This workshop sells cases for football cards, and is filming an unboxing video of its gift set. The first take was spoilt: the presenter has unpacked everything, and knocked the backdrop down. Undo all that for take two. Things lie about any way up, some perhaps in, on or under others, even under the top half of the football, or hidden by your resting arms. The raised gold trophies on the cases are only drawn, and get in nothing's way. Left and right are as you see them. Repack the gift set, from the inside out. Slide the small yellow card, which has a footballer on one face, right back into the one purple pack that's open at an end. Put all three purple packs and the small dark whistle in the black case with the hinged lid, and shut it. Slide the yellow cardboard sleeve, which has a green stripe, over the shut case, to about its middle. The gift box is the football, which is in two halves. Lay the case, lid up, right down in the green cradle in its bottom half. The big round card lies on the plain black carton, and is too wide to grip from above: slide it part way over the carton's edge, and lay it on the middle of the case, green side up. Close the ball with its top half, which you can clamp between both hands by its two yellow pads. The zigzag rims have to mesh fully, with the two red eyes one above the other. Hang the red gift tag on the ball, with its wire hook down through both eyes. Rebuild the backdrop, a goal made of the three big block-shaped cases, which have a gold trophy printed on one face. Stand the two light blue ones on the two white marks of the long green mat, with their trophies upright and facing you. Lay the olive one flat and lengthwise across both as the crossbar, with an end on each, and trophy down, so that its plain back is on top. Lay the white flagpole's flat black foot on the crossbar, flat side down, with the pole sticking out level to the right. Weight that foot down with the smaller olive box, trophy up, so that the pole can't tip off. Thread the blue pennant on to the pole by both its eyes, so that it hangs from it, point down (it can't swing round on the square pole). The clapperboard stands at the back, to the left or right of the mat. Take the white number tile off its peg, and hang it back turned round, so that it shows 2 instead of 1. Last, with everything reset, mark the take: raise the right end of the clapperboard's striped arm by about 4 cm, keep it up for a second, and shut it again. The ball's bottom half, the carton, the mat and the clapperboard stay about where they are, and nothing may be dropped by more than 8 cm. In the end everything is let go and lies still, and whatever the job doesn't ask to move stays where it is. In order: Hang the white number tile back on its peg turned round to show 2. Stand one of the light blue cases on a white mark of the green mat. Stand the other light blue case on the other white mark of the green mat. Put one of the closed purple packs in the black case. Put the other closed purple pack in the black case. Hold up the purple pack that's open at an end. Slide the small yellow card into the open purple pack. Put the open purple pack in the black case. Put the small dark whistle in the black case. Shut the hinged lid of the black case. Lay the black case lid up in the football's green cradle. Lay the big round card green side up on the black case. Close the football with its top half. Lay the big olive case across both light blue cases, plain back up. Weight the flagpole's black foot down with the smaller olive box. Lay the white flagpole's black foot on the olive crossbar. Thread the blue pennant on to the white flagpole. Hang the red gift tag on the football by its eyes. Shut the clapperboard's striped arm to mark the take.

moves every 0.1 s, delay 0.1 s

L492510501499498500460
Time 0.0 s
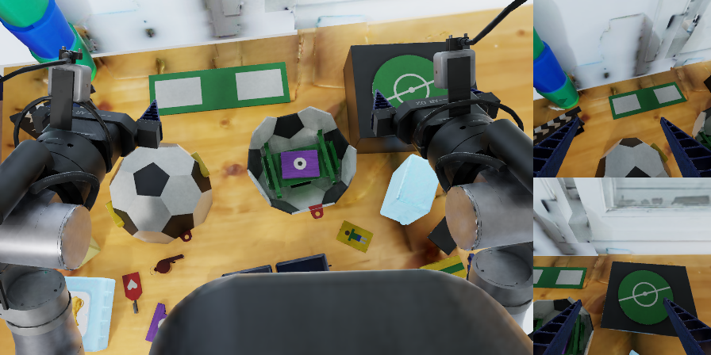C575 R548662326485557580599502517104e561657220 L441661321512557581599499486103e430658214

L484520502498495500460
L473536503495491499468e485498490
L467544505494488499488e481497491
L462551505493485501500
L464551505493484500500
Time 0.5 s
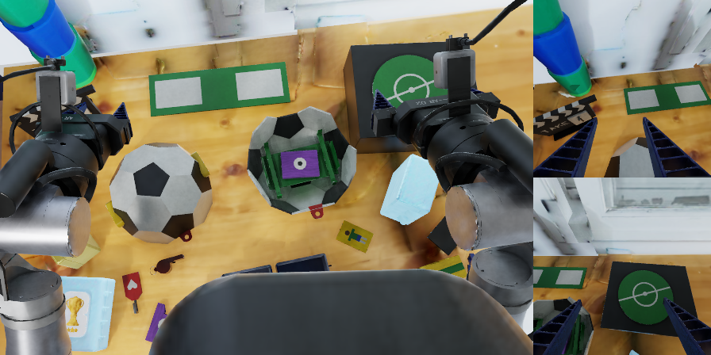C575 R548662326485557580599502517104e561657220 L427678324498562579600498504059e427658212

L467548504493482499500e498499507
L467544506494480499500e495498512
L474536506494484501500
L480530504495486500500
L487520504497489500500
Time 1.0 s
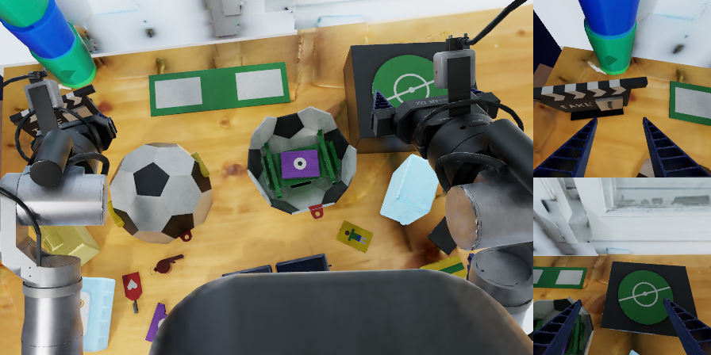C575 R548662326485557580599502517104e561657220 L412698327475569568594499535059e428658216

L491514502498492500500e488496510
L496506502499497500500e483496505
L498503500
hold
hold
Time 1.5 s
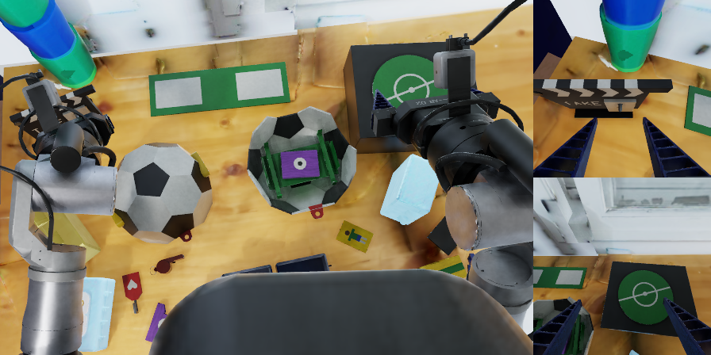C575 R548662326485557580599502517104e561657220 L409702327471570565591500541059e426657220

hold
L498507505498500499500
L495514511497501498500
L493513512e484493516
L494511509498500499500e483492513
L498506505498501500460
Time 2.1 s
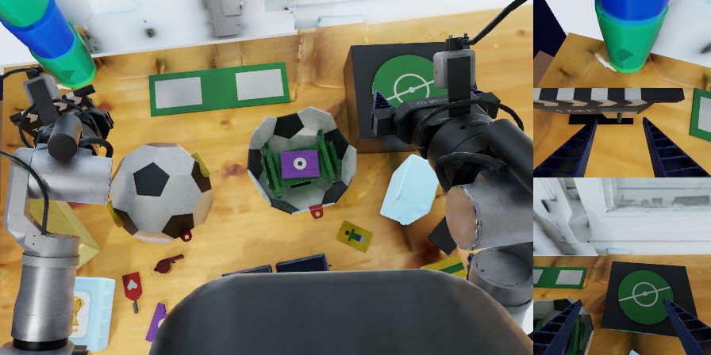C575 R548662326485557580599502517104e561657220 L408707331473573562591499541059e423655223

L500502502499500500460
L500500500500500500460
L500500500500500500460
L500500500500500500460
L500500500500500500460
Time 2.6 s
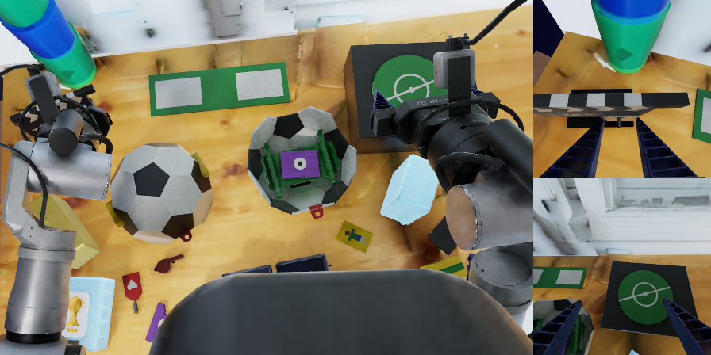C575 R548662326485557580599502517104e562657221 L408707332473574562592500540041e422655224

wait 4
R489499500499495505460 L502498494
R478498500498490511460 L504496489
R468496500497485516460e525494508 L509494482
R459496500497482520460e531492510 L513493478500500499490
R456496501496481521470 L529486483496499486490e491498496
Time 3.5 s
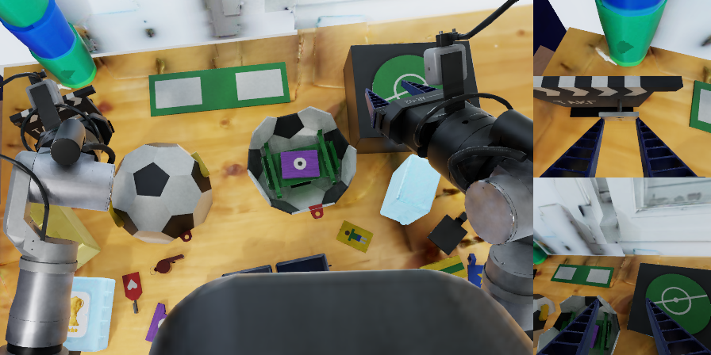C575 R533660325456553572590525537045e566656224 L411705325473574562592500540041e421655223

R453497501495481522486 L542479489492498474490e488494514
R460496503497482523500 L546469501492499470490
R466498502497482524500e511493517 L547469505491499469490
R474500503496483524500e512491520 L550467510491499469490
R479503504496484522500 L555467511490499468490
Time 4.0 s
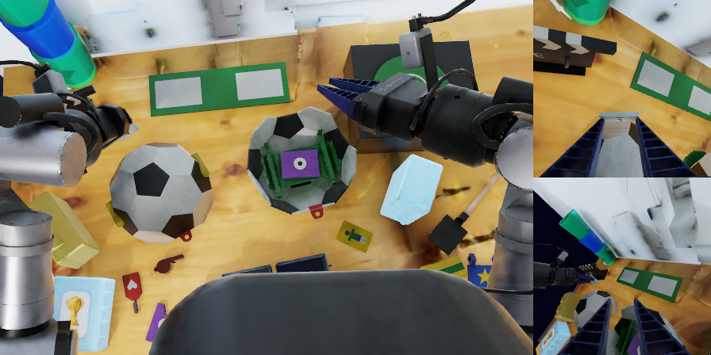C575 R513658325416528546553558561031e570653232 L436693323517587546580461545041e420652232

R476504507497489516500 L557466511489500468490e500484536
R473504510498494509500 L557465511489500468490e498483532
R476502507499496504500 L555466511489501469490
R483502506e502496507 L558466512489501468490
R492501503e508497502 L557467512489500468490
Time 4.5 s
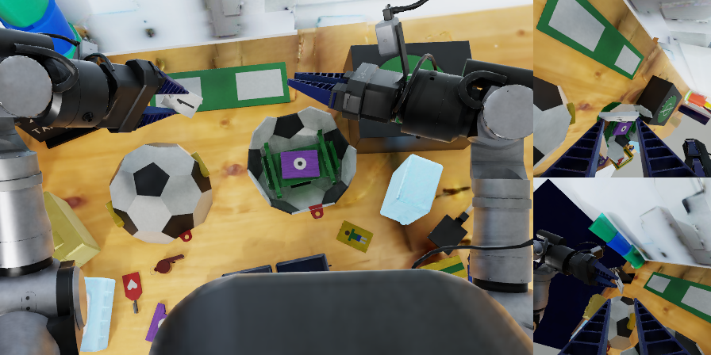C575 R502659329408515536536568565031e568651241 L466675328565570530548432556041e424645248

R498502500 L555467511489500469490e509488519
L546472509491500474490e504490513
L536480507492500480490
L526486505494500485490
Re509498499 L519489504497500490490
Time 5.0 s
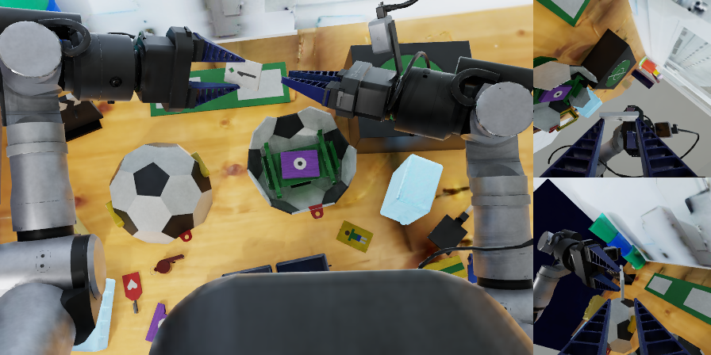C575 R501659329408515535536567565031e570650241 L489662332589540521517427567041e429641255

Re509498499 L508494503499500495490e497498502
L504497501e495499500
L499502500
hold
hold
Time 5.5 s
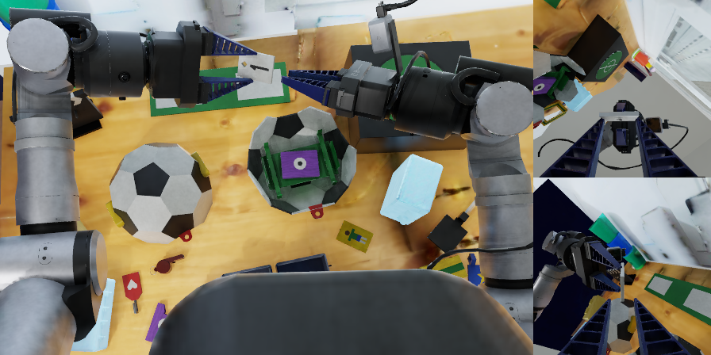C575 R501659329408515535536567565031e571650241 L491660333591536520514427567041e430640257

hold
R492500502499504497500
R484500504498507495500
R480497503500504497500
R481499504
R489500504500500501469
R495498502500499501469e503497504
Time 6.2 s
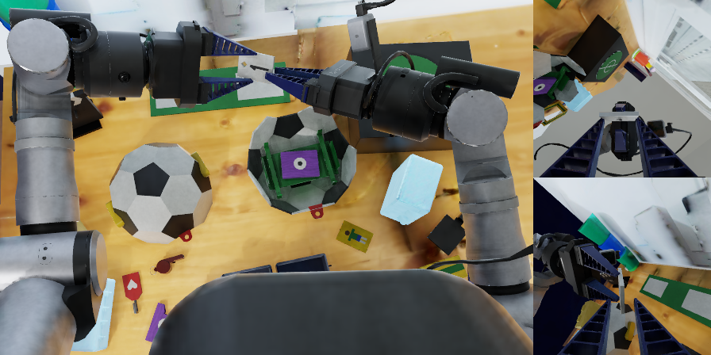C575 R494660331411520541543566561018e569651240 L491660333591536520514427567041e430640257

R499498500500500500483e505497502
R499498500
R499498500
R499498500
R499498500
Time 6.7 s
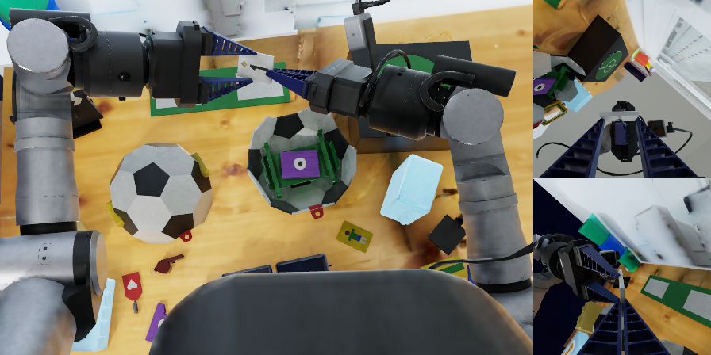C575 R494660331411521541543566561005e570650241 L491660333591536521514427567041e430640257

R499498500
R499498500
R499498500
hold
hold
hold
L500500500500500500526
L500500500500500500526
L500500500500500500522
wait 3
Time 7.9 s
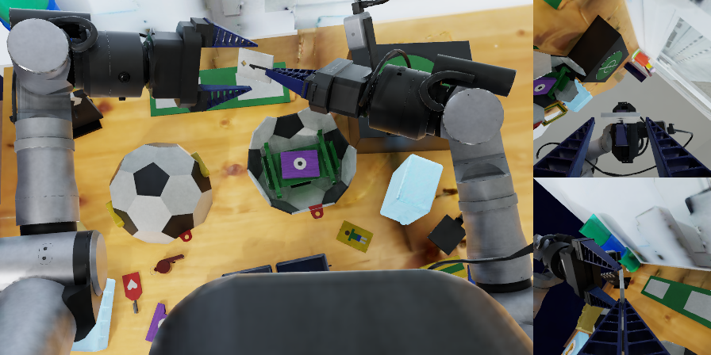C575 R494660331411520541543566561005e570650241 L491661333591536521514427567066e430640257

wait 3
R500501500493501503496
R500501500486503507496
R500500500476505511496
R500500500467507515496
R500499501461509518496 Le492499499
R500500500457510520496e503499501 Le490499499
